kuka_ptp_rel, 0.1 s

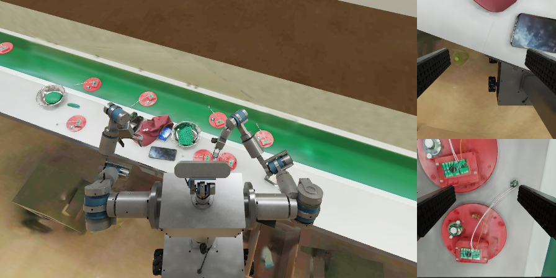R joints 148 -91 -125 -73 41 113 -30, 420 -66 47, 3 18 -98, 96 -28 -2, 81. L joints -122 -78 109 -116 -33 140 -37, 407 409 141, -2 -2 -100, 2 -100 2, 93. Camera -187 -8 1364, 47 -1 -88, 1 -100 2

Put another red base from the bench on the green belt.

R: PTP_REL {A1 0.33, A2 -1.32, A3 -0.83, A4 0.32, A5 -0.10, A6 0.00, A7 -0.47}
R: GRIP(82.5)
